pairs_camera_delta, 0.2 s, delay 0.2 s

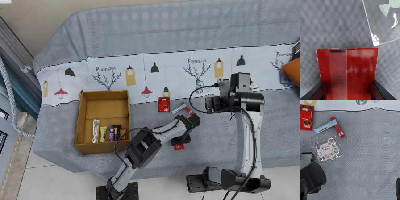R 298 21 780, -4 6 100, 99 -11 5, 98. L 158 236 992, 3 52 85, 99 -15 6, 50. Camera 985, -3 -53 -85

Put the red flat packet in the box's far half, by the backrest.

R: position x=+0 y=+0 z=+0 | L: position x=-44 y=-53 z=-51 rotation rx=+1.6 ry=+0.1 rz=+0.5 grip=-4
